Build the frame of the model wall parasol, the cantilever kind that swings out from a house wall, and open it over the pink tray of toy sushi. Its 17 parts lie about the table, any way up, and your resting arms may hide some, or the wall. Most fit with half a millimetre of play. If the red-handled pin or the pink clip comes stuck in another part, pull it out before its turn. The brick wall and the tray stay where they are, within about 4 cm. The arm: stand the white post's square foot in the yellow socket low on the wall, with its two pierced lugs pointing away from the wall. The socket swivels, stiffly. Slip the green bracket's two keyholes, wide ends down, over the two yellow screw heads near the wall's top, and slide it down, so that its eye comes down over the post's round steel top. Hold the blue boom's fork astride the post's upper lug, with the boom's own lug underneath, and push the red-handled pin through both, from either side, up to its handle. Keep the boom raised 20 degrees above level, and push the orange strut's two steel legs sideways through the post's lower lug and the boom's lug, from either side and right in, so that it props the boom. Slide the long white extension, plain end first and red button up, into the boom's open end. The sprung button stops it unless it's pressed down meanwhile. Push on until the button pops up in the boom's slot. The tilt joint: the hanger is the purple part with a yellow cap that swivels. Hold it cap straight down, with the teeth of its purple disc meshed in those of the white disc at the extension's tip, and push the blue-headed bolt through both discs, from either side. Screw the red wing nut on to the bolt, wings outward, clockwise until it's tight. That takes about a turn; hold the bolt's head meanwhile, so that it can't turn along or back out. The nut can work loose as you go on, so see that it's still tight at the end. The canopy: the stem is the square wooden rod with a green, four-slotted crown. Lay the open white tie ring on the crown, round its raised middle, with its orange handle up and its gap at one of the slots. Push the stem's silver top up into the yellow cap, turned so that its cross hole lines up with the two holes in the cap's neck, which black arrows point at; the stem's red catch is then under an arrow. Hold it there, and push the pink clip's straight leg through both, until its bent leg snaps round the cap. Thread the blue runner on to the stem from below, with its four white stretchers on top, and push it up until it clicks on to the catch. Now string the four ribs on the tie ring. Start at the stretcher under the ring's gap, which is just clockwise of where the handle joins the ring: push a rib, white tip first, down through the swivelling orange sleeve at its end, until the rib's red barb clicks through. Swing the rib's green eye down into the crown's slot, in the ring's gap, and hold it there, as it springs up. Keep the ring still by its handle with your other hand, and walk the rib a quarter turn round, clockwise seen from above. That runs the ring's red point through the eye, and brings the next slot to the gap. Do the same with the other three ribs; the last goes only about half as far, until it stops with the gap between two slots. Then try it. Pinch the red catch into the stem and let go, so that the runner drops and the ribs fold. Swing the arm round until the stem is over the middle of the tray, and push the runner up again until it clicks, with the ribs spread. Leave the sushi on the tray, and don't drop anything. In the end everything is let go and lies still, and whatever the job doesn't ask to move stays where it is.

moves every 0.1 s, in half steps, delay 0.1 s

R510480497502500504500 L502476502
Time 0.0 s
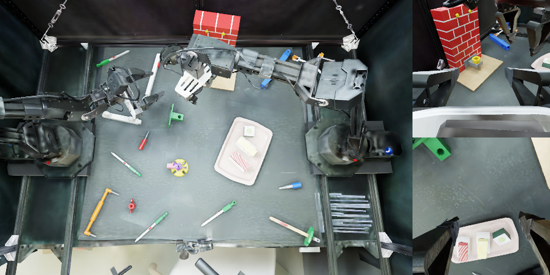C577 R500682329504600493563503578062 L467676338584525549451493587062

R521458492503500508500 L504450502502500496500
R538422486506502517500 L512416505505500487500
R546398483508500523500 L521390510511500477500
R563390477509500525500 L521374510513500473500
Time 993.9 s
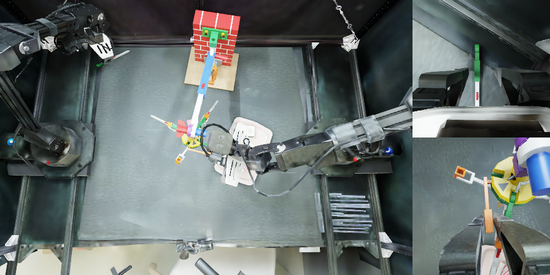C577 R503667280430569517524501597007 L405718379473595486551502414035

L494518495
L494512495
L493506493
L500500500500500500500
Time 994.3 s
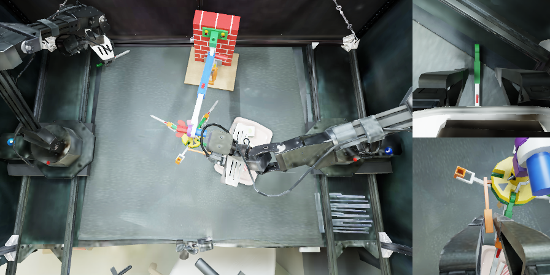C577 R503667280430569517524501597007 L405720379473595486551502414035

L500500500
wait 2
L500500498500500500464
L500500500500500500465
L500500498500500500478
L500500498500500500493
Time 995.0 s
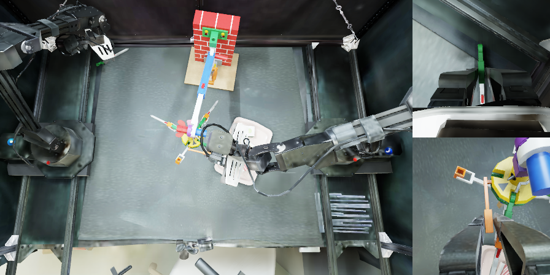C577 R503667280430569517524501597007 L405720379473595486552502414007

L500500498500500500493
L498500498500500500493
hold
hold
hold
L498500496
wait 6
L500482500
L502464504
L502452504
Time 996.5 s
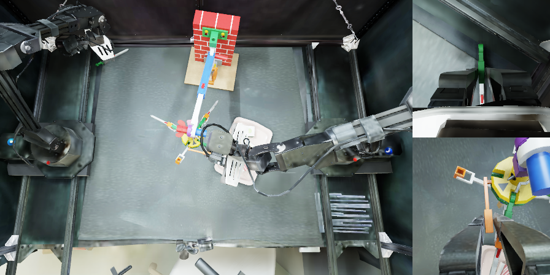C577 R503667280430569517524501597007 L405719378473595485552502415007

L503442510
L519434510506512501493
L530430505506524505493
L546436501507538507493
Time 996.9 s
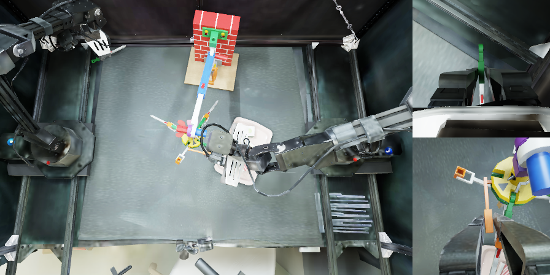C577 R503667280430569517524501597007 L405710378471595487549503413007

L555444498507544509493
L557450496507546511493
L555452496507546513493
L557452496509546513493
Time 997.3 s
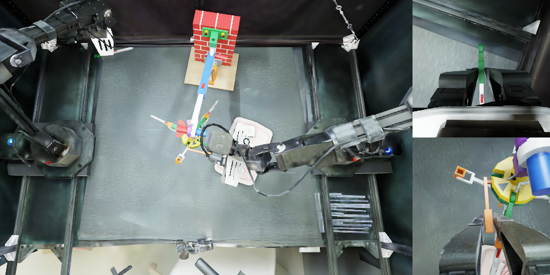C577 R503667280430569517524501597007 L413702376463593497524506403007

L557452494509544513493
L557452492509544511493
L557450490509546511493
L558450488509546511493
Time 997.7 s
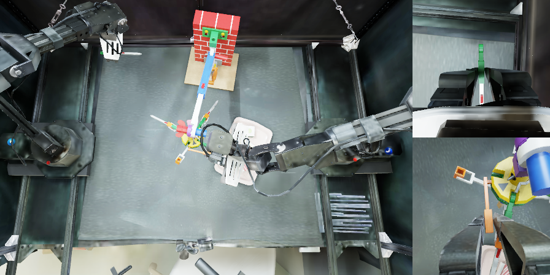C577 R503667280430569517524501597007 L422696373456589510498510401007

L558450486511546513493
L560448484511544513493
L560446484511544513493
L560446480511544513493
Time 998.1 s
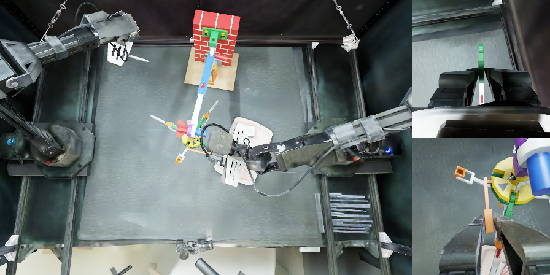C577 R503667280430569517524501597007 L430689369453585525472512405007

L560444480513544513493
L563444477515544512493
L563442475515544512493
L562440468515546512493
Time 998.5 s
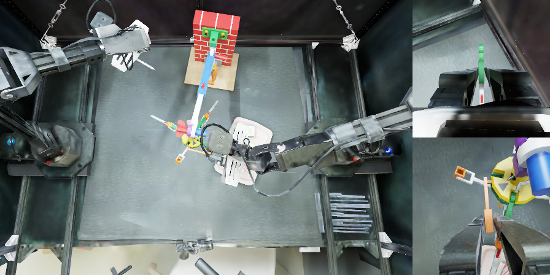C577 R503667280430569517524501597007 L439681365455579542448514416007

L562440468515544512493
L562438464517544512493
L560438462517542512493
L543454474511528507493
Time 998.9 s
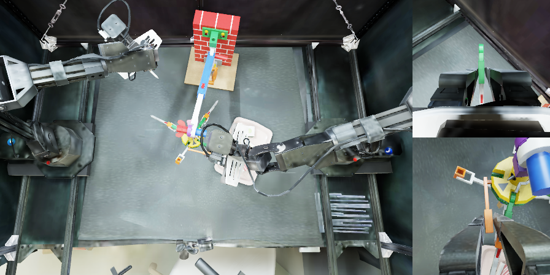C577 R503667280430569517524501597007 L448673358461571558427514433007

L525470491508514501493
L512480503504506498493
L509486507
L510486505
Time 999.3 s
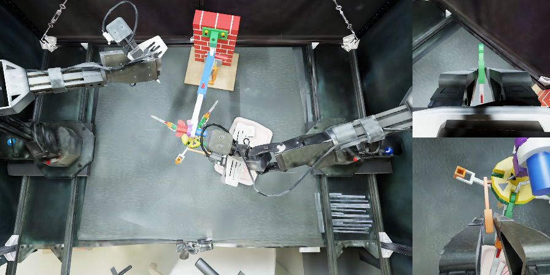C577 R503667280430569517524501597007 L450671356463570561423514438007

L510488505
L510488505
L510488505
L510488505
L510488505
L510490505
L510488505
L510488505
L510488505
L510488505
L510488505
L510488505
L510488505
L510488505
L510488505
L510488505
L510488505
L510488505
L510488505
L510488505
L528468487510516503493
L545450471515530508493
L559436452519542510493
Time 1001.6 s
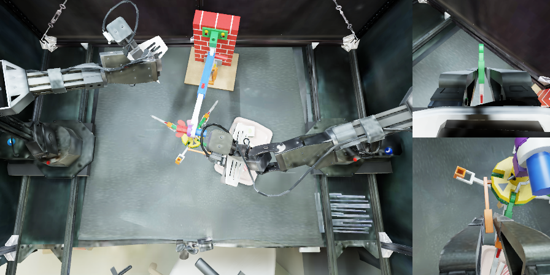C577 R503667280430569517524501597007 L452668355465567566419514443007

L562432442519544508493
L559428440521542508493
L555428439521542508493
L553426433521542508493
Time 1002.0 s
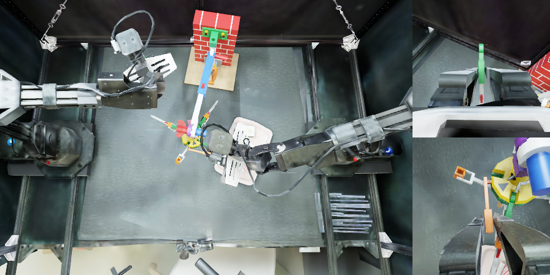C577 R503667280430569517524501597007 L460658344479557579407512467007

L550426431523540507493
L548424427524540505493
L546424422526540505493
L543422416526540503493
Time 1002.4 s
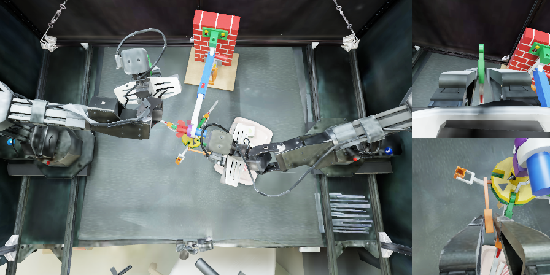C577 R503667280430569517524501597007 L467648332496546589401509491007

L540422412526540503493
L534422407526540501493
L532422405526540501493
L526428410524536499493
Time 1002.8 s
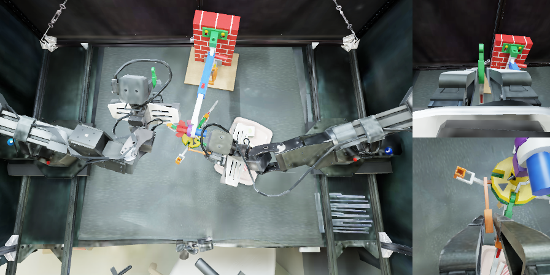C577 R503667280430569517524501597007 L473637317516533593401505515007

L521434416523532496493
L518444427521526496493
L520452426521526494493
L522456422521528494493
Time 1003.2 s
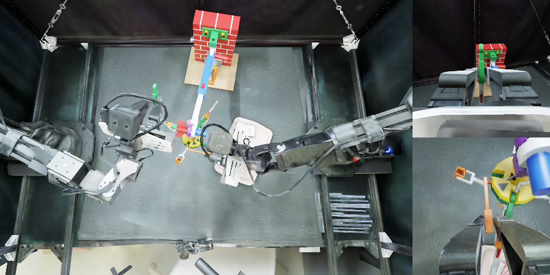C577 R503667280430569517524501597007 L475629304531522592405502532007

L522464422519526494493
L536500444512518497493
L548532465508512499493
L556550480506508499493
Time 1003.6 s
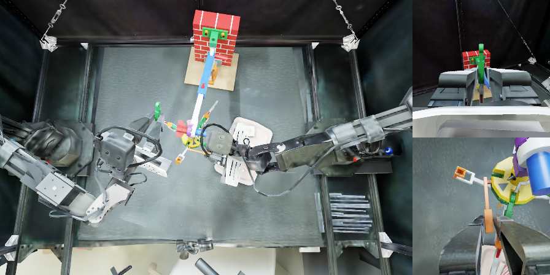C577 R503667280430569517524501597007 L480628295542514589410501543007

L552552487504506498493
L541552492
L533544493
L527536495504504500493
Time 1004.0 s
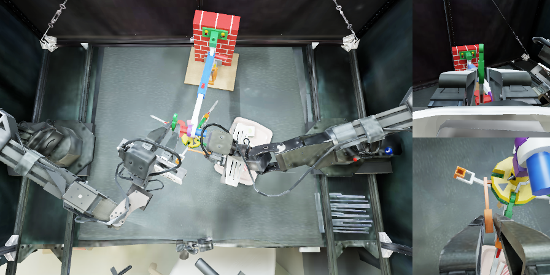C577 R503667280430569517524501597007 L486637293545514588411501545007

L519522496
L515518494
L513516491502504500493
L511516489
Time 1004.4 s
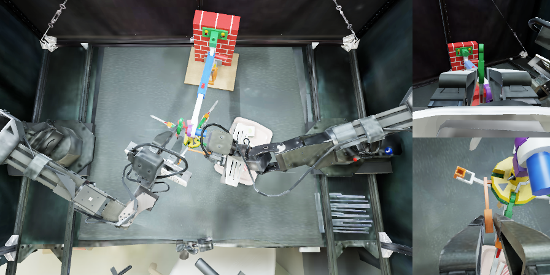C577 R503667280430569517524501597007 L488641292546514588412501547007

L511514487504506500493
L509514487504506500493
L510514485504506500493
L510512483502506500493
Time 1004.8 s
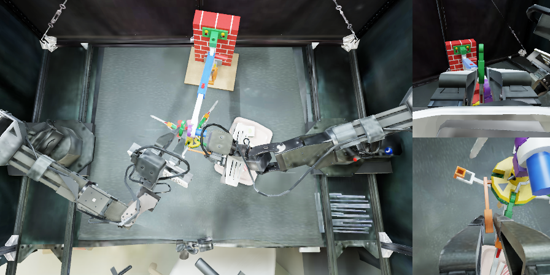C577 R503667280430569517524501597007 L489644292547514587412500548007

L510508483
L507502487
L507500489
L505502488
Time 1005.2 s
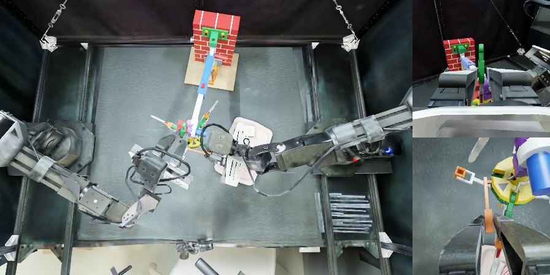C577 R503667280430569517524501597007 L489645291548514586413500549007

L505500490
L505502488
L505500490
L507500489
L507500489
L507498489
L507500489
L505500488
L505498490
L505496494
L502496496
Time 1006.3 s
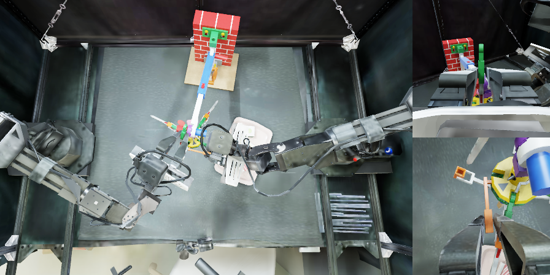C577 R503667280430569517524501597007 L490645290549513586413499550007

L502496496
L502496498
L502496498
L502496496
L502496496
L502498498
L502496496
L502498498
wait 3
L498502496
L494508495502500498493
L495512493
L493514493
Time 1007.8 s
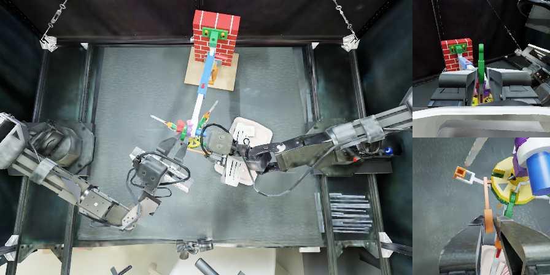C577 R503667280430569517524501597007 L490645289550512586414501550007

L493516493
L490520495502500500493
L492514497
L494512499
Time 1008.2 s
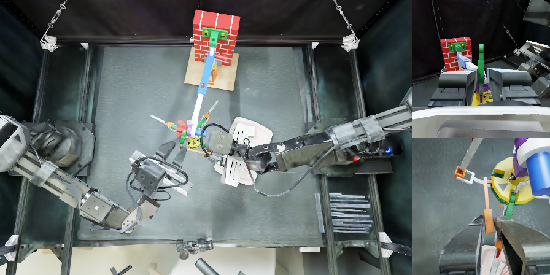C577 R503667280430569517524501597007 L489647287551512585414501551007

L496506500
L498504502
L498506502
L498504504
L496504502
L496502502
L498504504
L496502502
L496504502
L496504502
L496504504
L496504502
L496504502
L496504502
L498504502
L496506502
L498504504
L496504502
L496502502
L498504502
L498504502
L498504502
L498504502
L498504504
L498504502
L498504502
L498504502
L494504503
L491506505
L492512503
L494514501
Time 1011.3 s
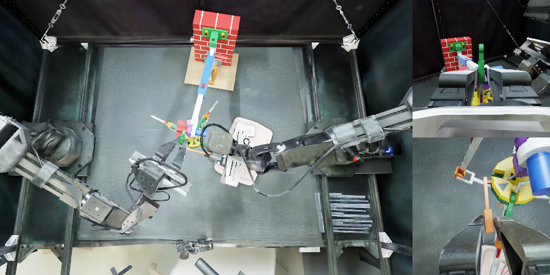C577 R503667280430569517524501597007 L489648287550511586414500551007

L496514500502500502493
L496512500
L496514500
L494512499
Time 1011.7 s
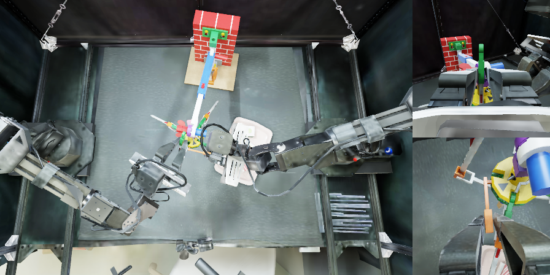C577 R503667280430569517524501597007 L489649287551511586414500551007

L494514499
L494514499
L494518499
L492520497
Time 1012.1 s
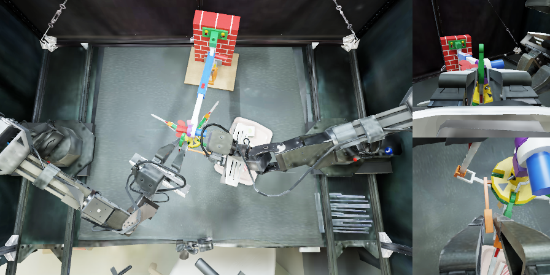C577 R503667280430569517524501597007 L488651286551511585414500551007

L494516499
L494518499
L492520499
L494518499
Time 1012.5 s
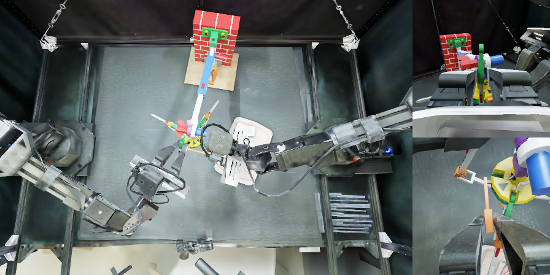C577 R503667280430569517524501597007 L488653286551511585414500551007

L492518499
L492518499
L492518499502498502493
L494516499
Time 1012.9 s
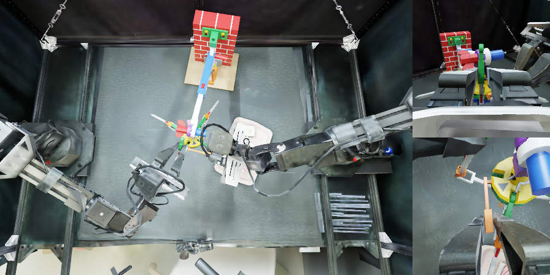C577 R503667280430569517524501597007 L488655285551511585414500551007

L492520497
L492518501
L492516499
L492518499502500502493
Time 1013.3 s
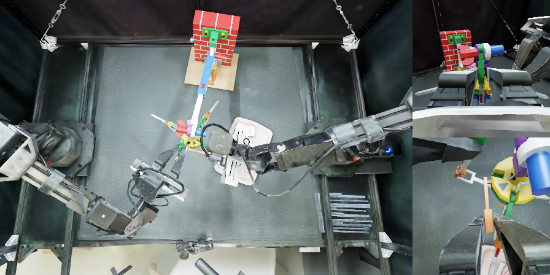C577 R503667280430569517524501597007 L487657284551510586414500551007

L492516499
L494512501
L496508504
L496506504
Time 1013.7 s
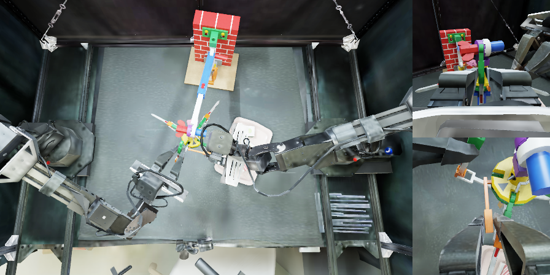C577 R503667280430569517524501597007 L487659284551510585414500552007

L495506506
L496504504
L498504504
L498504502
L498504504
L498504502
L498504502
L498502502
L498502502
L496502504
L498502502
L496504504
L498502504
L498502504
L498502502
L498502502
L496502504
L498502504
L498502502
L498502504
L498502502
L496502504
L494504501
L492506499
L490510499
L492514497
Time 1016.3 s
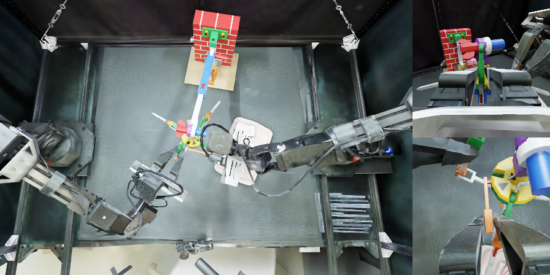C577 R503667280430569517524501597007 L486659284551510585414499551007

L492514497
L492516495
L492516495
L493518493
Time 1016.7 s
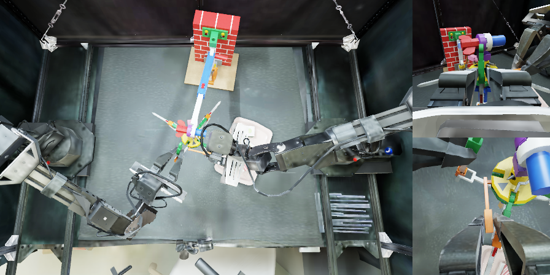C577 R503667280430569517524501597007 L486661283551510585414500551007

L490518495
L490518495
L492516495
L491518493
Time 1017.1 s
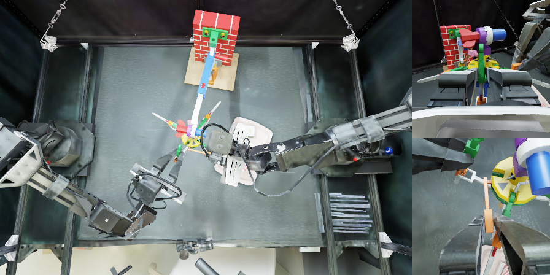C577 R503667280430569517524501597007 L485664282551510586414500551007

L491518491
L491516493
L491518493
L491518493
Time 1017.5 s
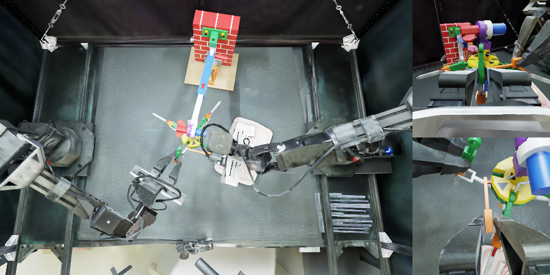C577 R503667280430569517524501597007 L485666281551510586414500551007

L493518493
L493518493
L490518495
L490516495
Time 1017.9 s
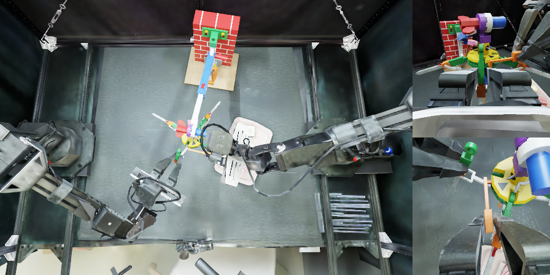C577 R503667280430569517524501597007 L484669280551510585414500551007

L492516495
L491518493
L491518493
L500500500500500500493
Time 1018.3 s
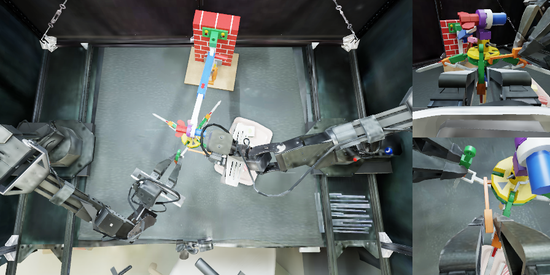C577 R503667280430569517524501597007 L484670280551509586414500551007

L500500500
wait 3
L496504502
L491510505
L491512505
L492514501498498502493
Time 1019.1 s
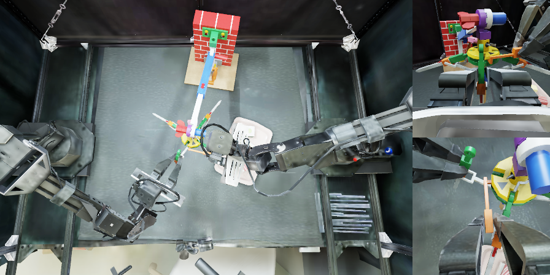C577 R503667280430569517524501597007 L484670280551508586414500551007

L500500500500500500493
L500500500
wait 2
L499500506491498505493
L501496508483498508493
